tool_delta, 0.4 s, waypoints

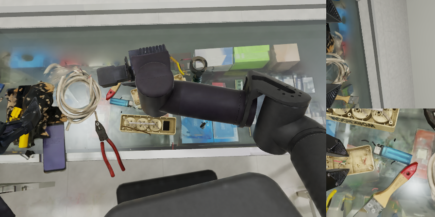R -40 840 250, 0 100 0, -17 0 99, 22. L -349 631 181, 9 56 82, 99 3 -14, 103. Camera 867, 0 97 22, 100 0 0

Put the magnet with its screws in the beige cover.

R480481466500500481507
